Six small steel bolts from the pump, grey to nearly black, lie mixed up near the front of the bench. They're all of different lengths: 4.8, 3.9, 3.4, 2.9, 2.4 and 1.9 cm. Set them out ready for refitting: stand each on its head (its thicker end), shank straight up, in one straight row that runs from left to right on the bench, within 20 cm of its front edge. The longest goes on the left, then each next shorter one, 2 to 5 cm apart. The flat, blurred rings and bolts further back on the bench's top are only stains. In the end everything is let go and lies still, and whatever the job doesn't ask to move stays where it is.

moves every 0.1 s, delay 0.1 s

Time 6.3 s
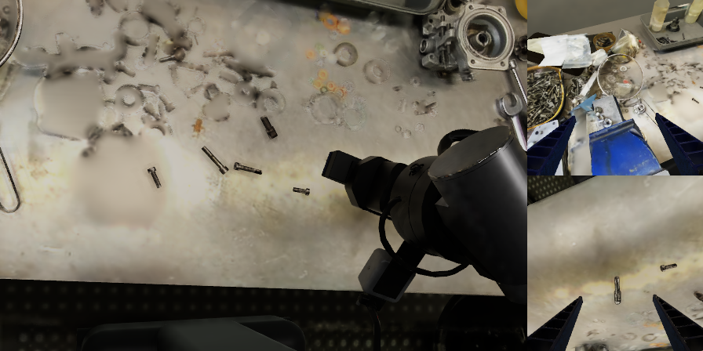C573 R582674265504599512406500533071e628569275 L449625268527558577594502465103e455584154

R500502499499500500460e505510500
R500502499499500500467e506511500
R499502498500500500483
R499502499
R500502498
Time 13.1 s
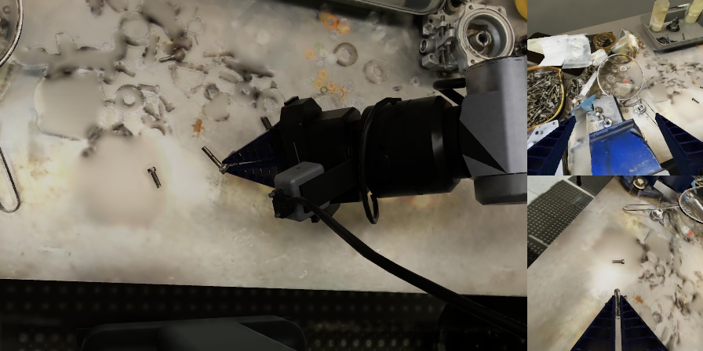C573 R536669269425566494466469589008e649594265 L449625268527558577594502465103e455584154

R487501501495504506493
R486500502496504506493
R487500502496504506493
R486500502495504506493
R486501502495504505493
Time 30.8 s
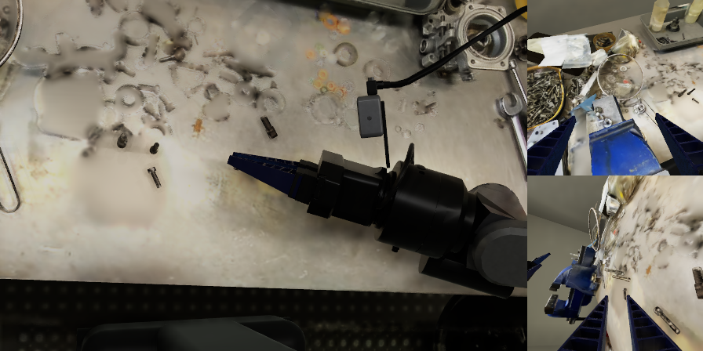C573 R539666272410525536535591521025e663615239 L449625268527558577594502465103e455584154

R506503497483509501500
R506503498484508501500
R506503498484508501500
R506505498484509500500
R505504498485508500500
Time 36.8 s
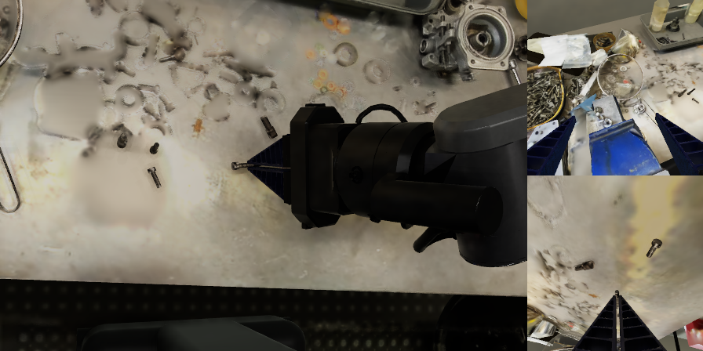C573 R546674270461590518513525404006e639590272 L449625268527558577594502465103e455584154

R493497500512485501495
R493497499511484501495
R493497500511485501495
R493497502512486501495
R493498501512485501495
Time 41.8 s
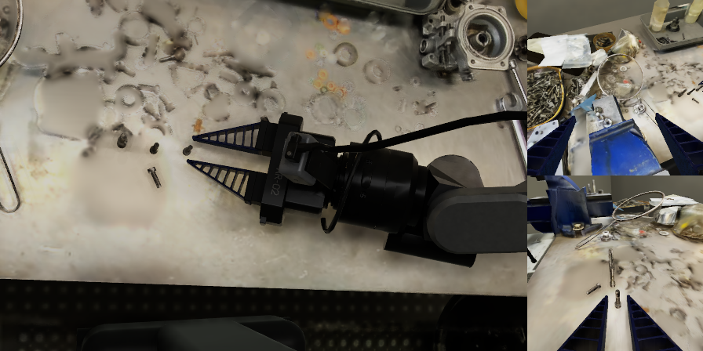C573 R529675274406528520521501598025e652614255 L449625268527558577594502465103e455584154

hold
R504494499497500499500
R509489498495499498500
R511484497491497496500
R510482497487496494500
R509486502488494495500
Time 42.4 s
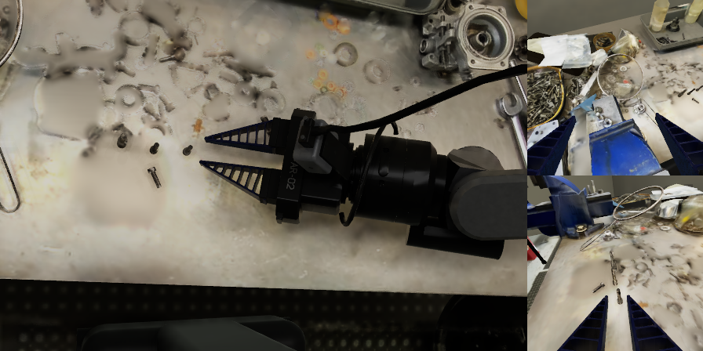C573 R532669273407535513519514597025e654607257 L449625268527558577594502465103e455584154

R510495505489494495500
R512500510488496494500e505499496
R511499510488496494500
R512501510489497493500
R513502510489497492500
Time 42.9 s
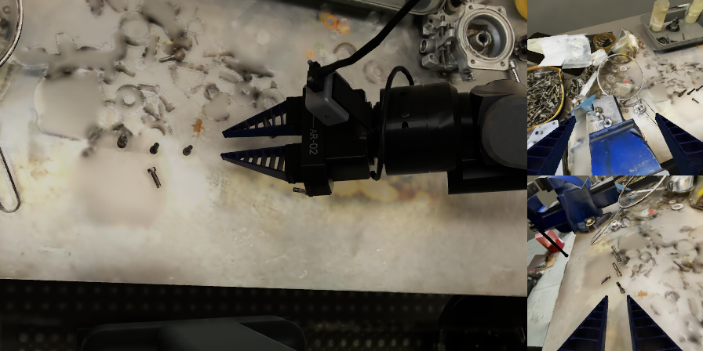C573 R538668275412546494512534593025e655601259 L449625268527558577594502465103e455584154

R512501510490497491500
R511502510490498491500
R510504508490500490500
R510505508491501489500
R507503505494500492500
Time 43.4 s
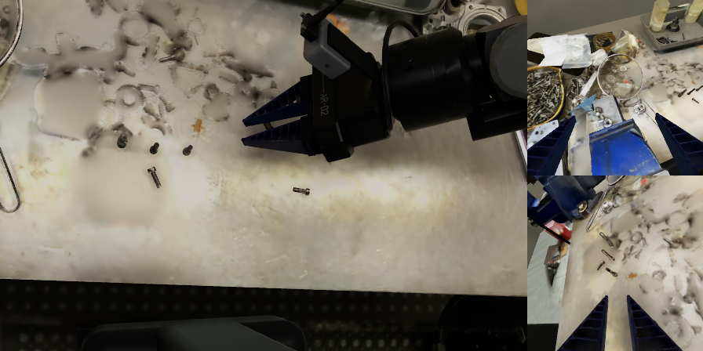C573 R544669279421559482517549585025e650595264 L449625268527558577594502465103e455584154

R506504505494501493500
R507505503493502492500
R507504505494502491500
R505503503496501494500
R504503503495502492500
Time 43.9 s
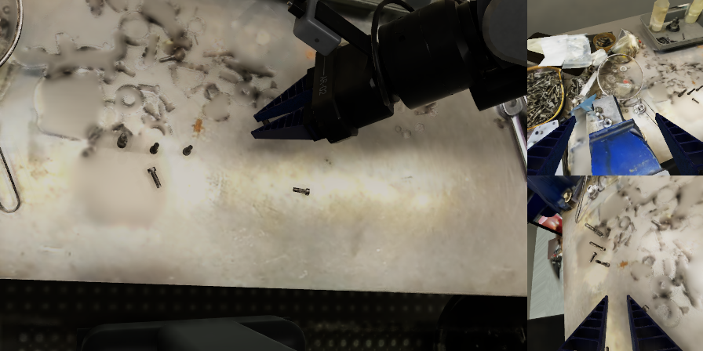C573 R546670281428566478526555580025e645590269 L449625268527558577594502465103e455584154

R506505502492503488500
R503502503496502492500
R503502502495503490500
R504504501493504485500
R503503503494504484500
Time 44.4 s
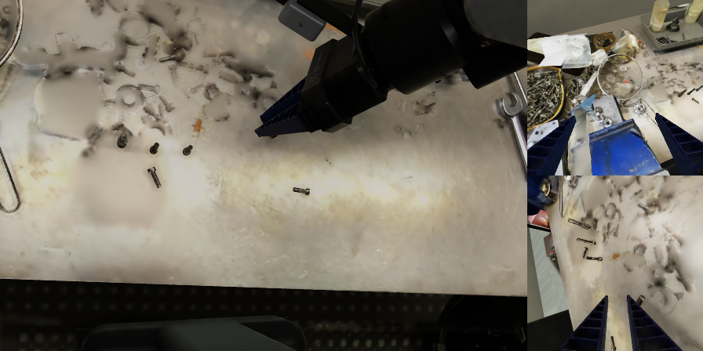C573 R548672281442576473542557570025e637585273 L449625268527558577594502465103e455584154

R505503503494505484500
R505503503495505483500
R504503503496505482500
R504503503497505483500
R504503503498505483500
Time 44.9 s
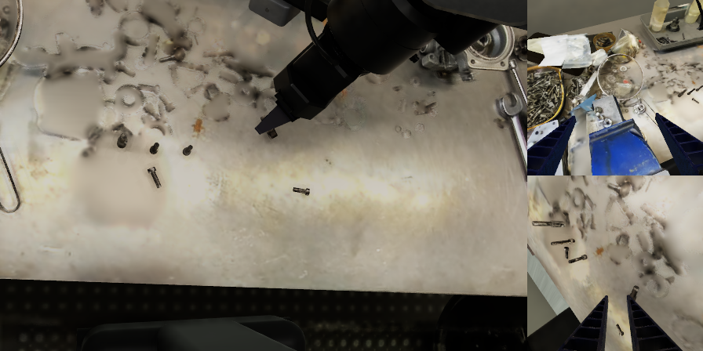C573 R550673281465588469565547560025e622579278 L449625268527558577594502465103e455584154

R504503503499505482500
R504503503500504483500e469501502
R504503504501504483500e471504500
R501503503501505484500
R501503503503504483500
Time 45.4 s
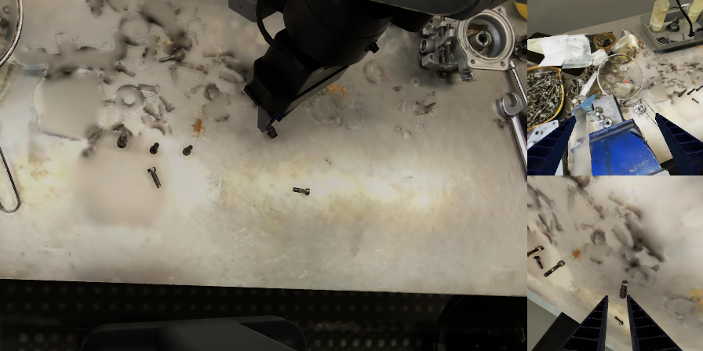C573 R551675282491595470581524553025e605577278 L449625268527558577594502465103e455584154

R504504503504504483500
R503503503504504485500
R503503503504504486500
R502501503502503492500e486508497
R501500502e499506500
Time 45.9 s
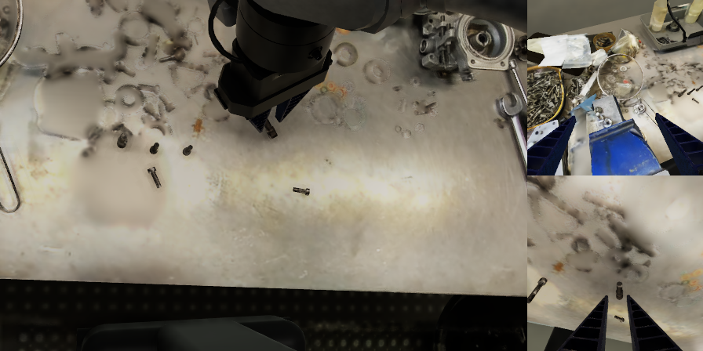C573 R553676283514596476588500548025e591578276 L449625268527558577594502465103e455584154

hold
hold
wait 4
R500501501
R500503501
R500504501
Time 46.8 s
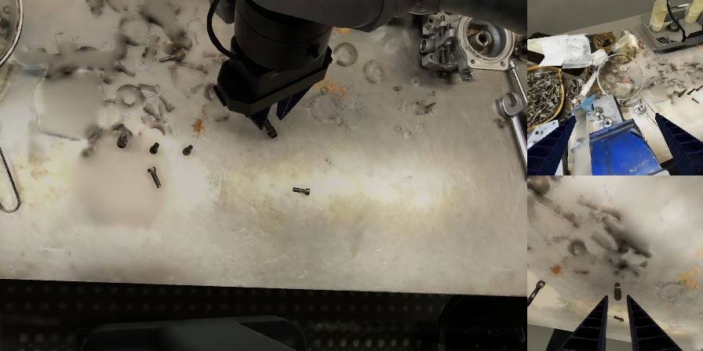C573 R553677283513596475588500547025e591580276 L449625268527558577594502465103e455584154

R500504500
R500504501
R500504501
R500504500
R500504500
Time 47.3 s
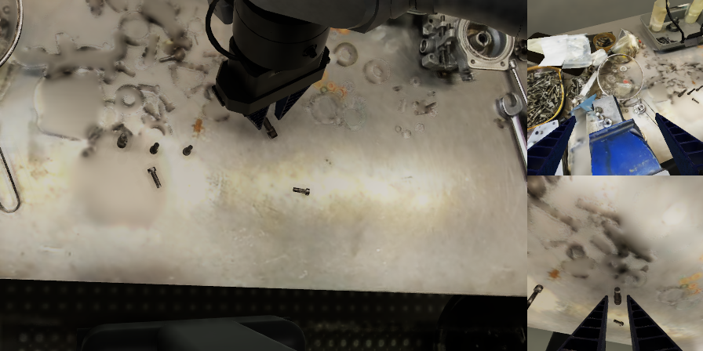C573 R553678283513596475588500547025e590581276 L449625268527558577594502465103e455584154

R500504500
R500504500
R500504500
R500504500
R500503500500499500474
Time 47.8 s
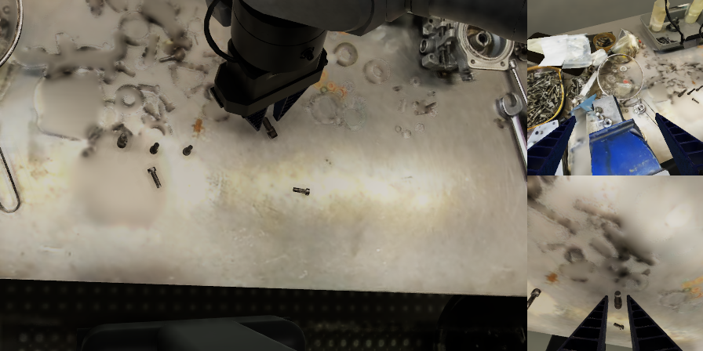C573 R553680283513596475588500547025e590582276 L449625268527558577594502465103e455584154

R500501500500499500474e503505501
R500500500500500500487e503504501
R499501499500501500493
R500501500500500500493
R500500501500500500493
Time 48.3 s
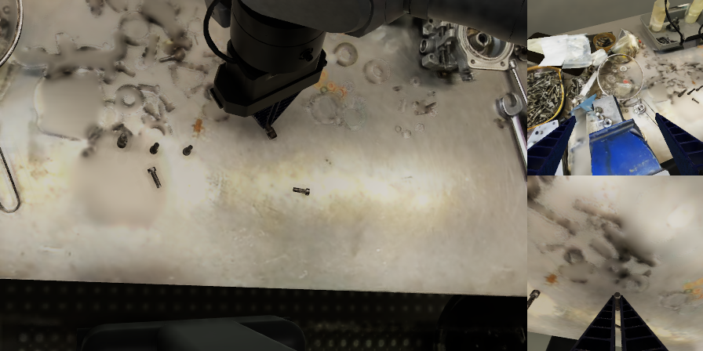C573 R553680283513596475588500548008e590583276 L449625268527558577594502465103e455584154

hold
hold
hold
hold
R500492500502497504493
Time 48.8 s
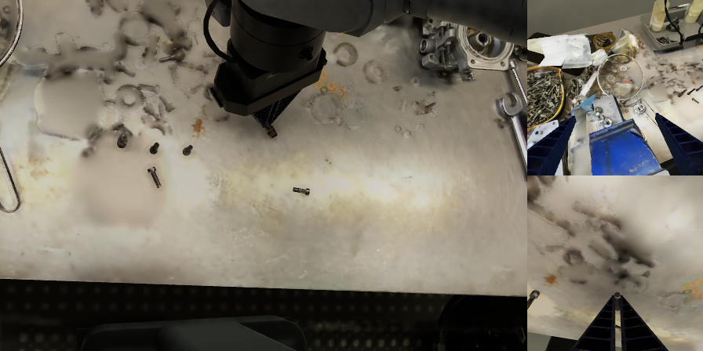C573 R553680283513596475588500547008e593582276 L449625268527558577594502465103e455584154

R499484500503494509493
R494485498505491513493
R488493495506490514493
R488496492506490514493
R489496493507490515493
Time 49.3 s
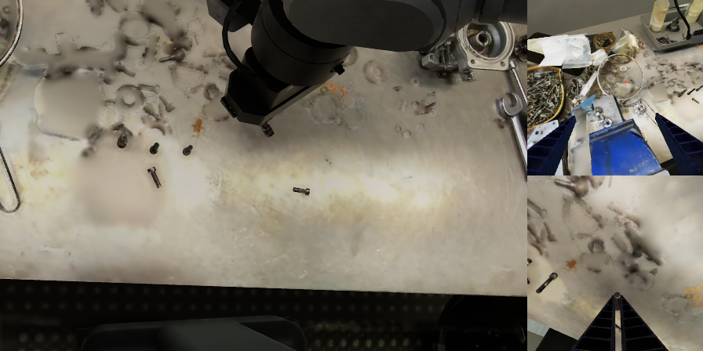C573 R549676283494599485579513560008e604575278 L449625268527558577594502465103e455584154

R490496492507490515493
R490497490506491514493
R495498492503495508493e517504500
R497499493503495507493e518506500
R493498494504493511493
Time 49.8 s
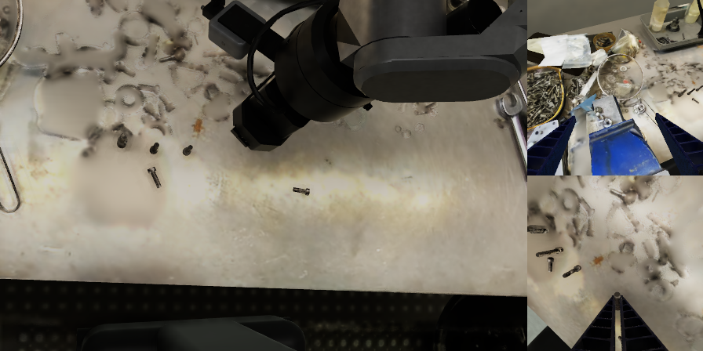C573 R545675280475597494566522572008e616573278 L449625268527558577594502465103e455584154

R495499493503494509493
R496499494504494508493
R495499495505494509493
R497500494504494508493
R498500494504493510493
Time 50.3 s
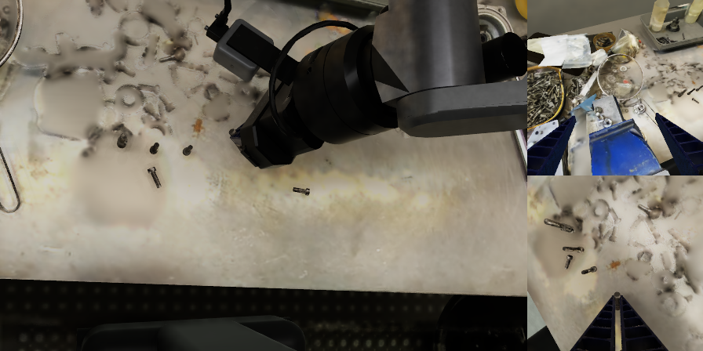C573 R541674277459591497553526581008e625575277 L449625268527558577594502465103e455584154

R498500496505492512493e527513494
R500501496506492513493e530517492
R498499496506492515493
R498499496507492515493
R499501497507492514493
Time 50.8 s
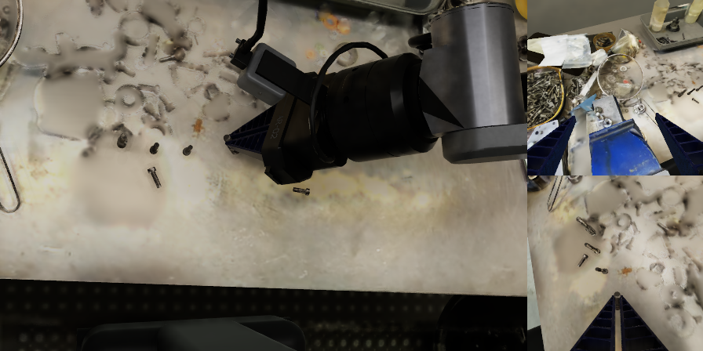C573 R539674276437578500533526591008e638582273 L449625268527558577594502465103e455584154

R500501495507492514493
R500501498507494514493
R500501496507495515493
R500501498508495515493e516517488
R501502498508496515493
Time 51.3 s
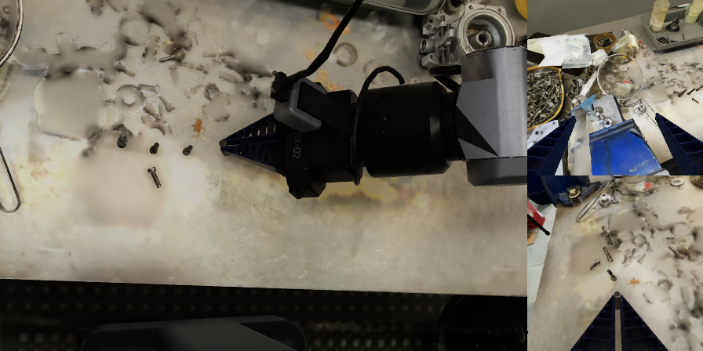C573 R538673274418557501514518597008e648590267 L449625268527558577594502465103e455584154

R500502499508497515493
R501503498508498515493
R501503499509499514493
R500503498508499513493
R499502499508500513493
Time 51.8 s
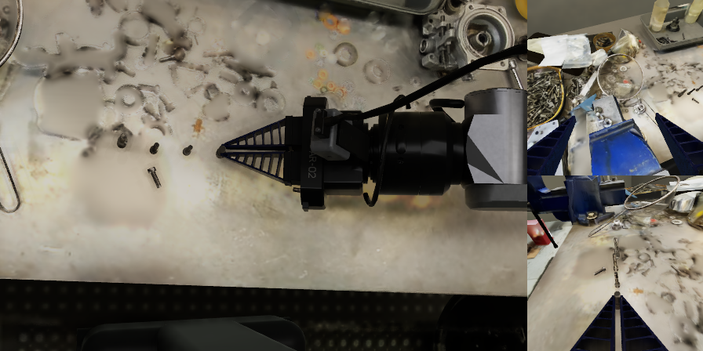C573 R537673274405532504506504600008e652600262 L449625268527558577594502465103e455584154

R501504500504500507493
R501506501
R500503502
R500503501
R500502501501500499519
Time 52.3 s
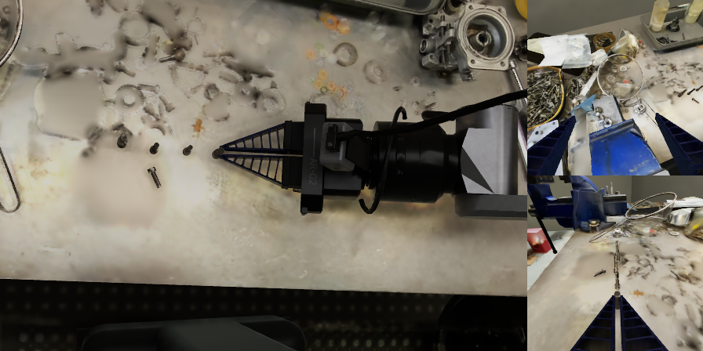C573 R537675274404526505506501600008e652605260 L449625268527558577594502465103e455584154

R500501500501500499519e502503497
R500500500500500500514
hold
R501499502
hold
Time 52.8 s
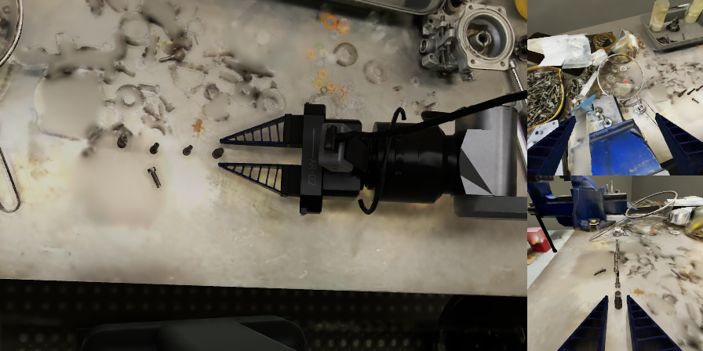C573 R537675273404526505505501600025e652606259 L449625268527558577594502465103e455584154

hold
hold
hold
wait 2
R504494500502500499500
R509488499505499497500
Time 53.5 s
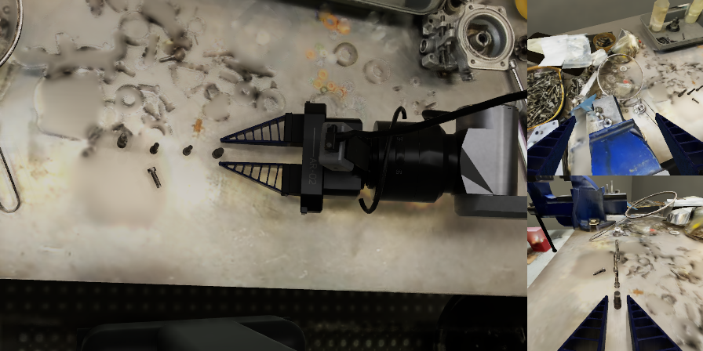C573 R538674274404527505505500600025e653604259 L449625268527558577594502465103e455584154

R510483499509497496500
R508479499513496494500
R500485498515495493500
R493490496515495493500
R490495495515495492500
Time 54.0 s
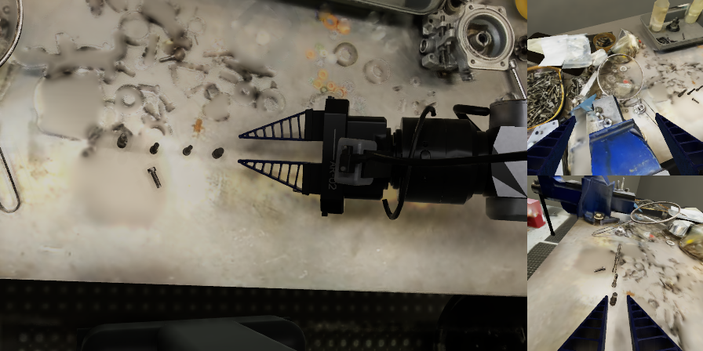C573 R540668273408538506496476597025e659600256 L449625268527558577594502465103e455584154

R490495495515495492500
R488496494514494491500
R488497494513493491500
R487497494513492491500
R487499495513492490500
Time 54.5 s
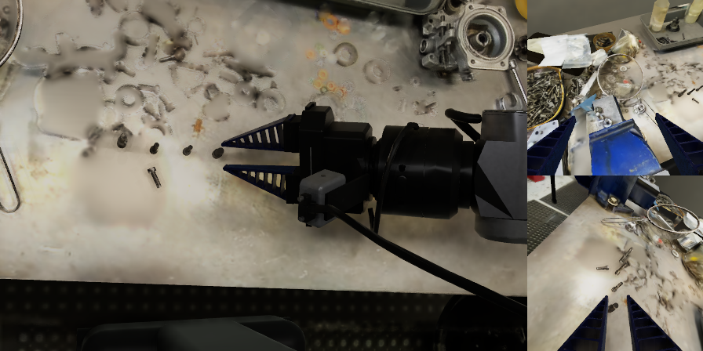C573 R536668271415552508480454586025e656605255 L449625268527558577594502465103e455584154

R486499495513491490500
R487500494512490489500
R488502494511489489500
R488503494511489490500
R493503496506494494500
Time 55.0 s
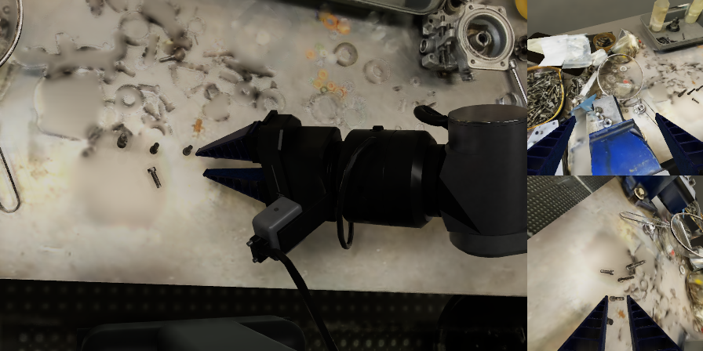C573 R530669269426567507456443569025e646604264 L449625268527558577594502465103e455584154

R493503496505493494500
R492505496506491491500
R492503498506492493500
R494504498505492494500
R495506497505492493500
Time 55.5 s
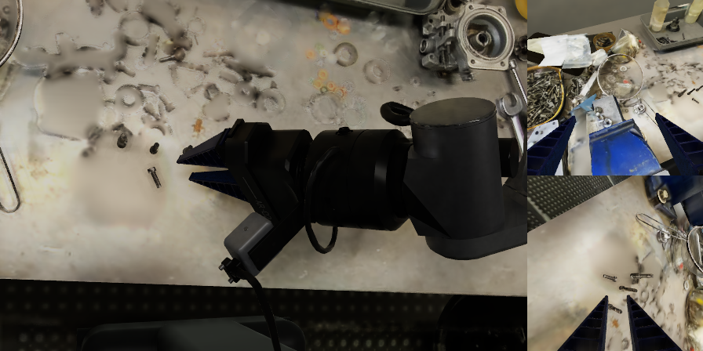C573 R527670267433574504441444557025e636600271 L449625268527558577594502465103e455584154

R493505498506492494500
R496503498504495496500
R497503498504493494500
R497504498506489491500
R496503500508487491500
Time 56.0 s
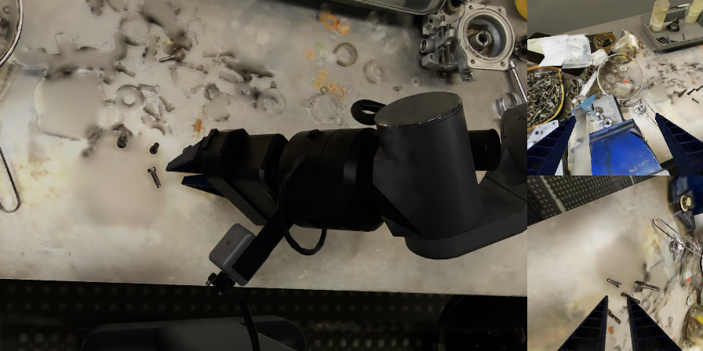C573 R524672266442581502427447542025e626594275 L449625268527558577594502465103e455584154

R498503500509486490500
R498503500509486490500
R498503500509487490500
R499503500508487490500
R498503500508486490500
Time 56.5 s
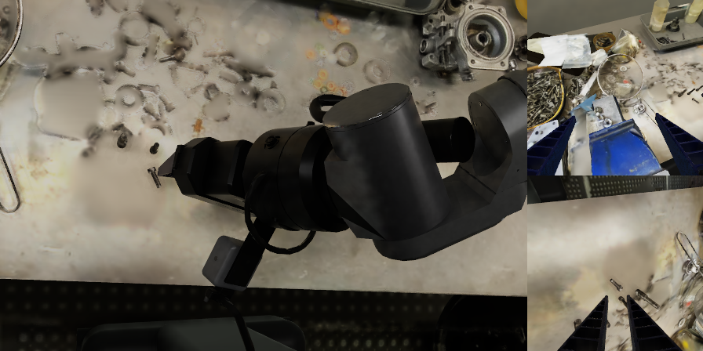C573 R523673266457590502411457514025e613584278 L449625268527558577594502465103e455584154

R498503502509487490500
R498503500510487490500
R498503500510487490500
R499503500509487490500
R499503501509487490500
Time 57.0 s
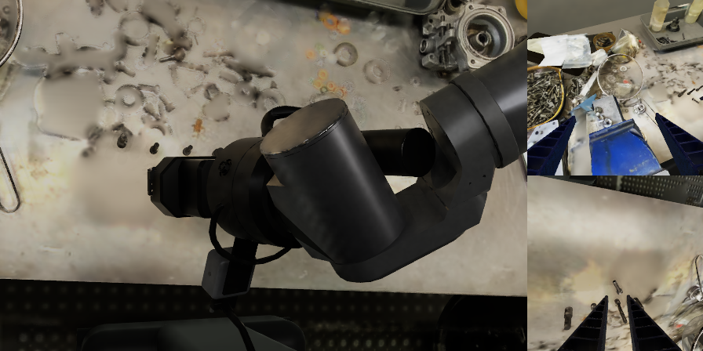C573 R522674266472596509405474485025e598577277 L449625268527558577594502465103e455584154

R498503501510487490500
R498503501510488490500
R499503501509488490500
R499503501509489491500
R499503501508490492500e483506494
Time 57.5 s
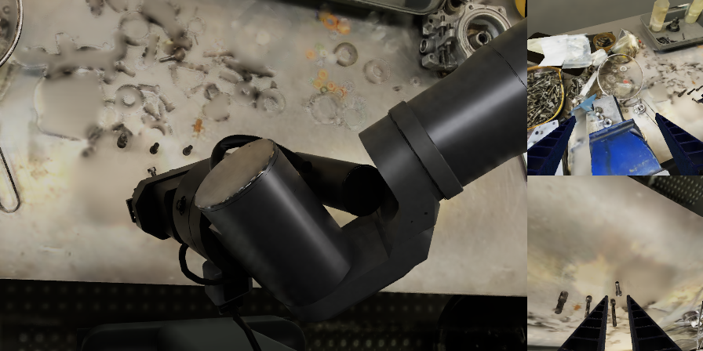C573 R522676266486597521408495461025e586574274 L449625268527558577594502465103e455584154

R500502500504494495500e493508498
R499502499
hold
hold
hold
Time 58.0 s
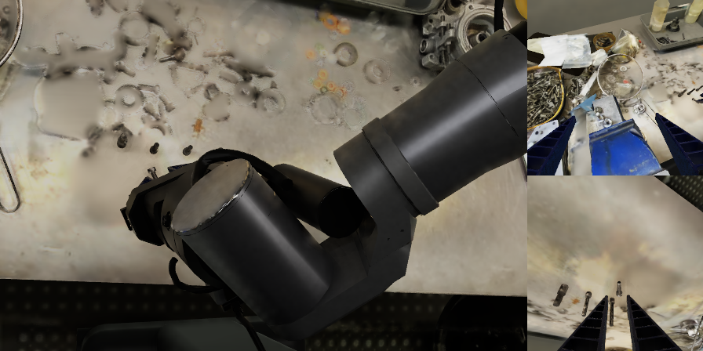C573 R521676266489596524410500456025e582575273 L449625268527558577594502465103e455584154

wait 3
R500501499
R500502498
R500503498
R500503499
R500503500e503508502
R499503500e503509502
R499503499
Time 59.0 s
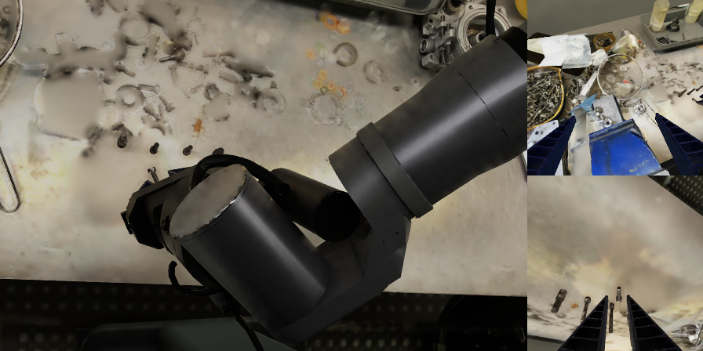C573 R522678266489596524410501457025e582577273 L449625268527558577594502465103e455584154

R499502500
R499503500
R499503500
R500503500
R500503501
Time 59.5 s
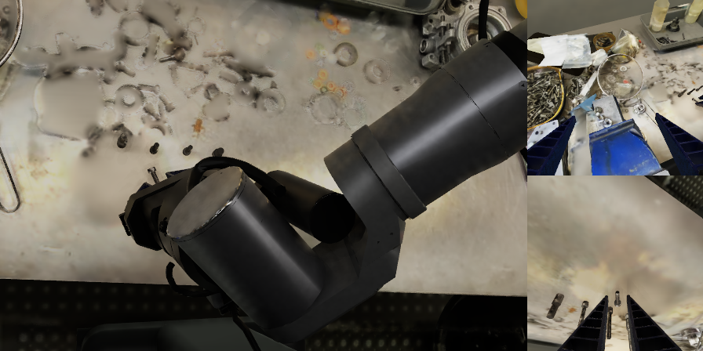C573 R521679266489596524410500456025e582579273 L449625268527558577594502465103e455584154

R500502500500500501475
R500500500500500501475
R501500500500500500488
hold
hold
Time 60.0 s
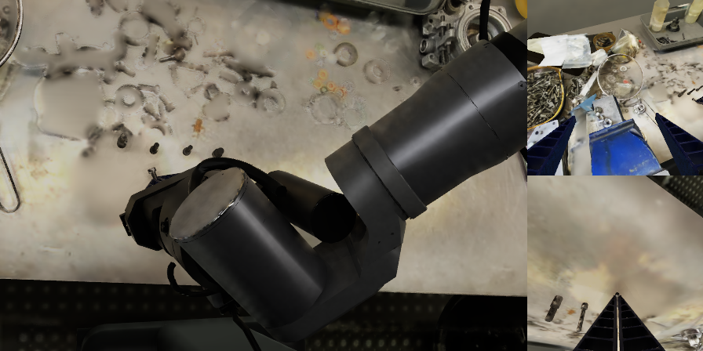C573 R521680265488596524410500456004e584579273 L449625268527558577594502465103e455584154

hold
R500492500498504503497
R499484500495509506497
R502486498493512510497
R508492496492513511497
R512495494491513511497
R510494495491513511497
